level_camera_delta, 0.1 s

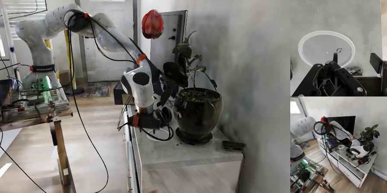R 12 540 937, 7 93 36, -97 -1 22, 66. Camera 567, 0 35 94, 100 0 0

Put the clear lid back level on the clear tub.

R501510509507501497501
